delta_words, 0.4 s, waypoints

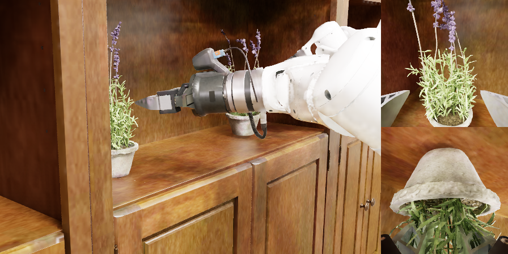R 139 200 1309, -79 60 13, -12 5 -99, 21. L -73 127 903, -94 12 33, 33 -1 94, 85. Camera 284, 0 19 98, 100 0 0

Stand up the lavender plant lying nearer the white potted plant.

R left 1 down 1 away 3 tipnear 3 cw 2 tipleft 2 close 21 L right 0 open 1
